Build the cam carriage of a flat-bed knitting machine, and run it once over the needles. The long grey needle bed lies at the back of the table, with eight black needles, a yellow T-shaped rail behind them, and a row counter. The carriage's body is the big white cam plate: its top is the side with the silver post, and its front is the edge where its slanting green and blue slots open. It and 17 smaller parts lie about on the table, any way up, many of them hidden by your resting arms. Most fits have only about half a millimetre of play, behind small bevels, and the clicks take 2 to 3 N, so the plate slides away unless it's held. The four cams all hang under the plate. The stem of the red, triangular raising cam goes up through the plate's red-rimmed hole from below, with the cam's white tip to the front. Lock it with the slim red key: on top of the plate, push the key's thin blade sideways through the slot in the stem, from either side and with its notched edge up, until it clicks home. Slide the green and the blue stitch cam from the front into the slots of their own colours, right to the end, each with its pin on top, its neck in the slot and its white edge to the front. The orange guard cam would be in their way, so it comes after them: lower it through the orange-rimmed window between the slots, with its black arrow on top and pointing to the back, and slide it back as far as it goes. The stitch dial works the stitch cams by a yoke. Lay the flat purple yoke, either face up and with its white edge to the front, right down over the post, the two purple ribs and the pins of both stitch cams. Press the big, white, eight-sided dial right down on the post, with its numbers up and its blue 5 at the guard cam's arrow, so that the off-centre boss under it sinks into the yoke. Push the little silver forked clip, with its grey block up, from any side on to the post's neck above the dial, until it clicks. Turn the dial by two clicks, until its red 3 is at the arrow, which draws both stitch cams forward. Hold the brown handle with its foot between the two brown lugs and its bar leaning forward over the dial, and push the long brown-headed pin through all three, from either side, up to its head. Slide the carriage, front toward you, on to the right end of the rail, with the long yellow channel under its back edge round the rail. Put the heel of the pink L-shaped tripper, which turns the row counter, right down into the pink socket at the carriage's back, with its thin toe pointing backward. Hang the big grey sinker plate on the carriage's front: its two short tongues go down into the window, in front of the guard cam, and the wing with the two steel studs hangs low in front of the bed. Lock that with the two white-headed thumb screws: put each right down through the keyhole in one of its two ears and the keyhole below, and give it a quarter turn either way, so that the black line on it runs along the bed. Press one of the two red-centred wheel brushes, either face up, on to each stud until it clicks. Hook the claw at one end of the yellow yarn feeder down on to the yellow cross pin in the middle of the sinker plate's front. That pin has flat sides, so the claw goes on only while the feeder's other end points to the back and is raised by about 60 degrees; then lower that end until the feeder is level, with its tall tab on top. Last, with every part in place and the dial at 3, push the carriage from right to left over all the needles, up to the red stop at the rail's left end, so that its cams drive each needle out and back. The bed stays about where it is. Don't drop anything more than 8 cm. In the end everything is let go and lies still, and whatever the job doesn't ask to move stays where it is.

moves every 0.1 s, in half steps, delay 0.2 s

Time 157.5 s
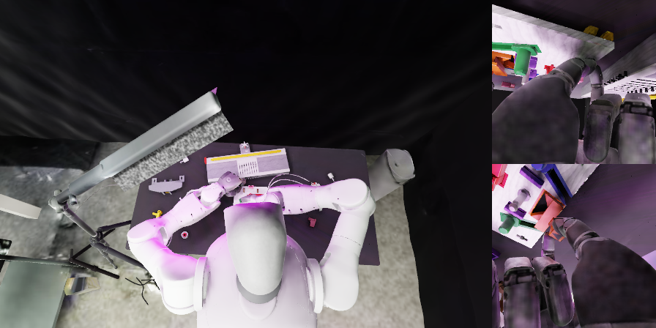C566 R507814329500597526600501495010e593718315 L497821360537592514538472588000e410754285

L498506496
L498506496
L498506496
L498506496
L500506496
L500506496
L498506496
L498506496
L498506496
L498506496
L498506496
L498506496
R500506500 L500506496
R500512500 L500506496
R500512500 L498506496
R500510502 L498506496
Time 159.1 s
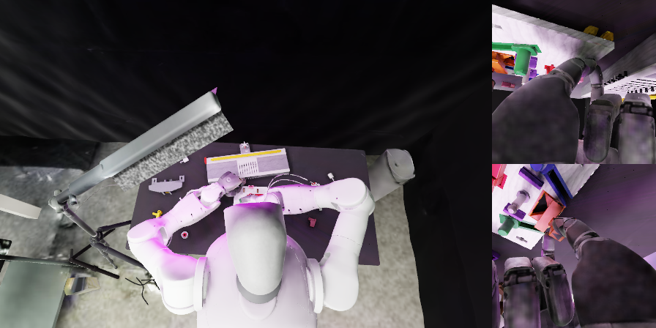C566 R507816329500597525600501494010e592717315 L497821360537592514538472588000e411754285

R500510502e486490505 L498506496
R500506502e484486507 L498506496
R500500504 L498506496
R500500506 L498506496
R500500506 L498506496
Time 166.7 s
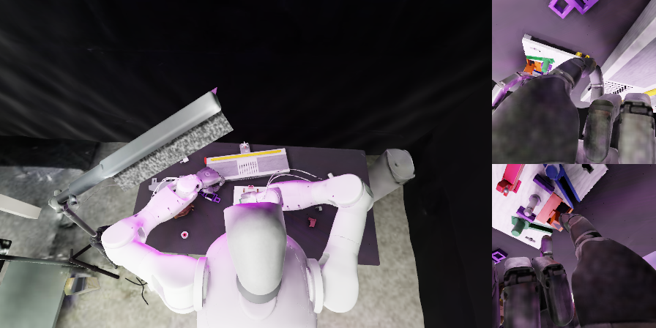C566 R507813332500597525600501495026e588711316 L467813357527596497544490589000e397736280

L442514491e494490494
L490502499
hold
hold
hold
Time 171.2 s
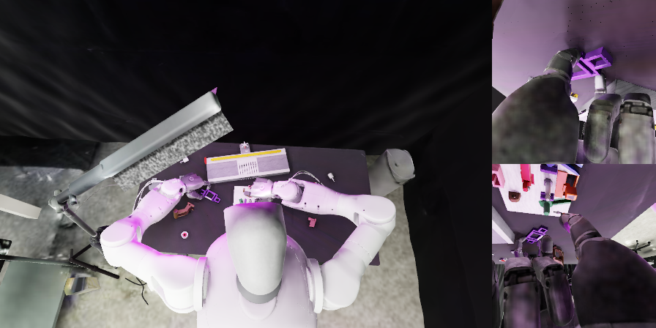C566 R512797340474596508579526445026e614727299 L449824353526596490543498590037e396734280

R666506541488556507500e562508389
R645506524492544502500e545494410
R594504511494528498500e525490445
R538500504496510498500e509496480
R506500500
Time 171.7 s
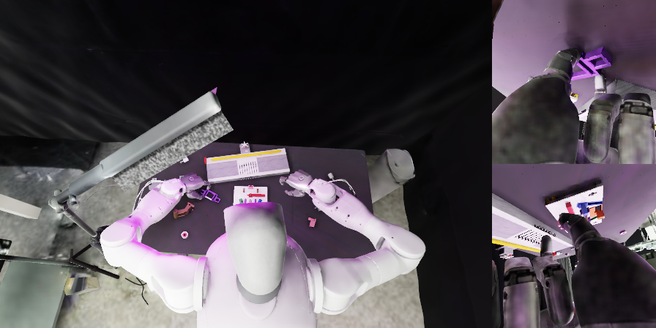C566 R548797351469595511542523412026e630732274 L449824353526596490543498590037e396734280

hold
hold
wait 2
L512486501e498496498
L540446500496498496490e491488489
L566400500496498494490e485480481
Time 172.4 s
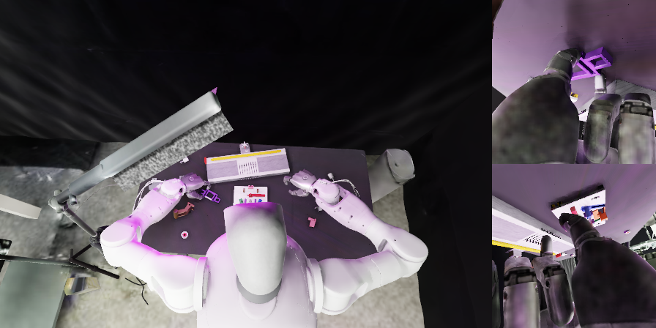C566 R551797351470595510540522411027e631731272 L450824353526596489543498590037e396734279

L573378490496500498490e483476477
L559388481498502502490e485476479
L535426484e489484485
L512470495e496494494
L502494498
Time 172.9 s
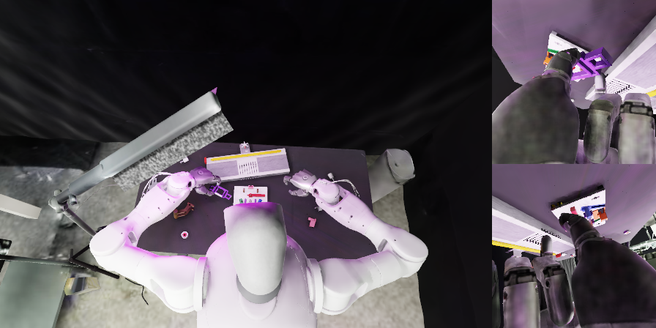C566 R551797351470595510540522411027e631731272 L465799350527595486543501590037e393729276

hold
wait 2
L510502499500502502490e504506504
L538512494e511522511
L573524486500502502490e521546517
L599530475e533568518
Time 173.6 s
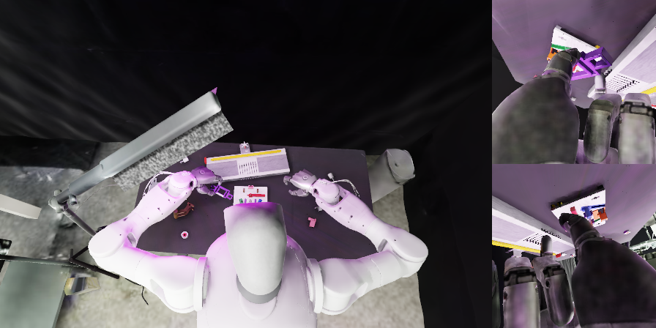C566 R551797351470595510540522411027e631731272 L468798350526595486544501590037e393731275

L616526470502498500490e544586510
L618516468502490498490e552598499
L604506472502484496490e559602481
L581498478502478494490e562598465
L555494485500470494490e561588453
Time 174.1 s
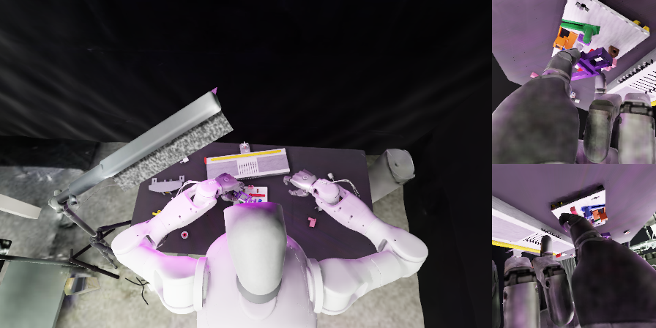C566 R551797351470595510540522411027e631731272 L494803344526596489539500592037e403750277

L529496490498470496490e555572449
L510498495498476498490e542550456
L502498496498484500490e525528473
L502498498500494500490e511510489
hold
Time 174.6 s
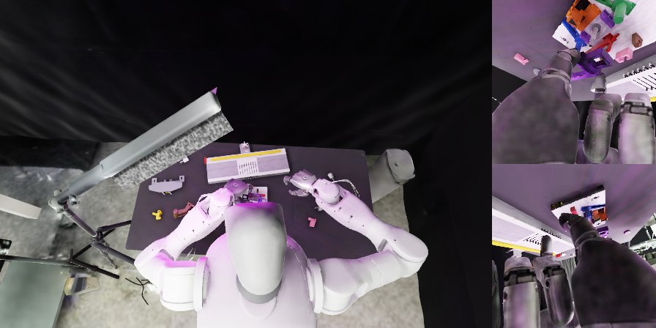C566 R551797351470595510540522411027e631731272 L504802341530595496517499599037e416769267

hold
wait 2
L492516504500490500490e511512483
L474550505500472504490e531530448
L468560500500470506490e535532442
L486532495498486502490e518514469
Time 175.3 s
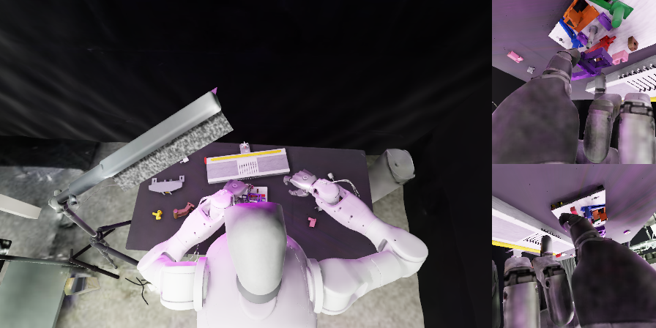C566 R551797351470595510540522411027e631731272 L502805342530596499509498600037e419771263

L498506498
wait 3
L500504500
L500508500502498502490
L500510500
L500508500
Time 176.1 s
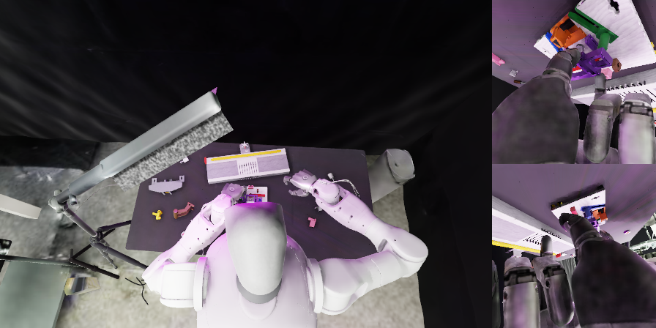C566 R551797351470595510540522411027e631731272 L499811342528596501499499600037e423775257

L500506500
L500506500e490494507
L500508500e490492507
L500508502
L500508500
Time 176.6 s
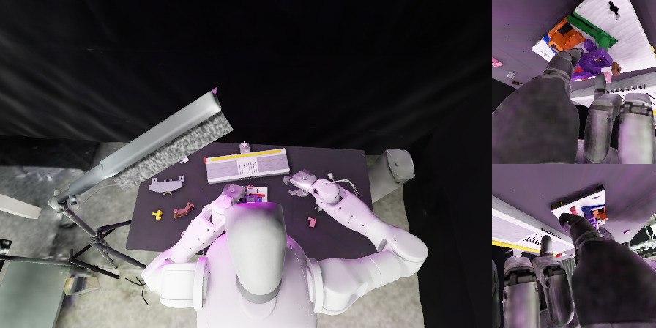C566 R551797351470595510540522411027e631731272 L499813342527596502498498600037e422774257

L500504500
L500504500
L500506500
L500508500
L502508498
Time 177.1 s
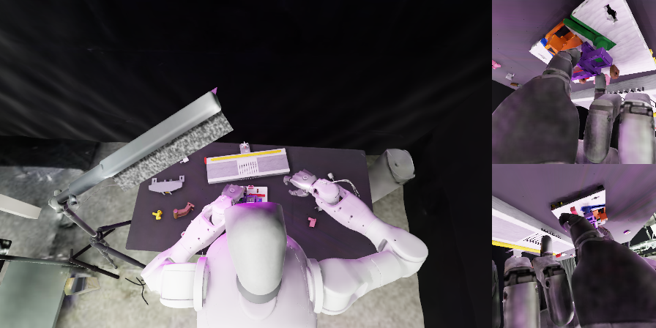C566 R551797351470595510540522411027e631731272 L499815342527596502498498600037e422774258

L502506498
Le492494506
Le492494508
hold
hold
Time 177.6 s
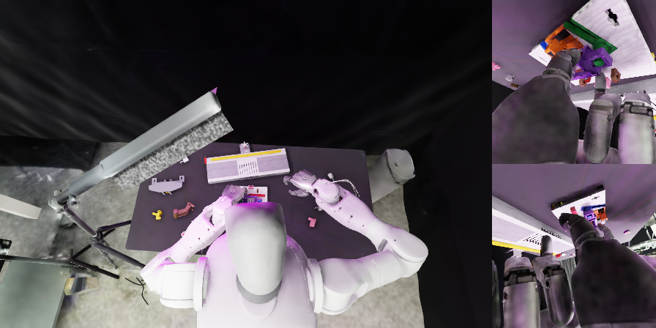C566 R551797351470595510540522411027e631731272 L499816342527596502498498600037e421774258

hold
L500504500
L498506500
L500506500
L500506500
L500506500
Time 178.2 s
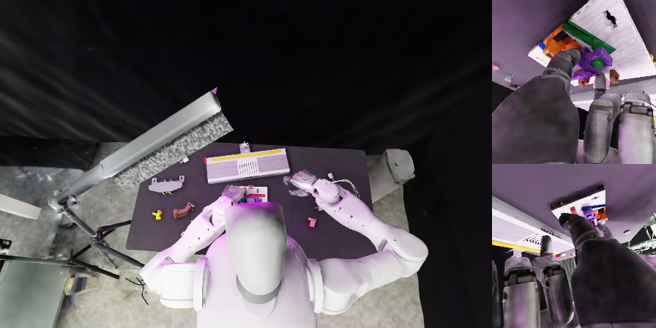C566 R551797351470595510540522411027e631731272 L499817342527596502498498600037e421774258

L500508500
L500506500
L500504500
L500504500
hold
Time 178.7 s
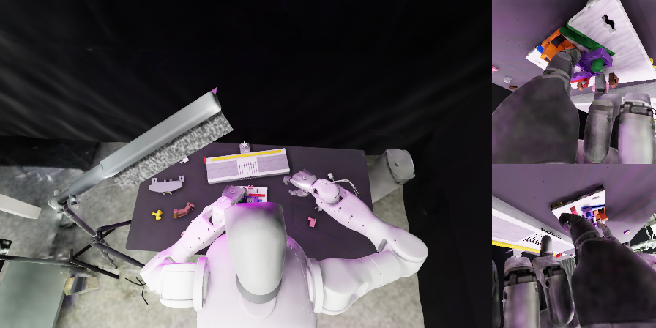C566 R551797351470595510540522411027e631731272 L499818342527596502498498600037e421774258

hold
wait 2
L500500500498500500524
L500500500498500500524
L500500500500500500519
hold
